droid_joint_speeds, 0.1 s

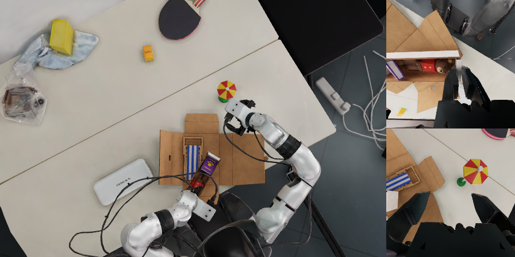R joints -83 -85 59 5 80 61 16, 343 -234 147, 51 20 -84, 46 -88 7, 80. L joints -125 45 -104 -40 -32 34 -52, 175 41 100, -2 3 -100, -48 88 4, 9. Camera 223 -8 1354, 12 -7 -99, -50 -87 0

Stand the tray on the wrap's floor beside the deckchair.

[0.29, 0.39, -0.56, 0.42, 1.21, -0.17, -1.99, 0.02, 0.28, -1.18, 0.54, 0.89, -0.85, 1.18, 0.55, 0.95]
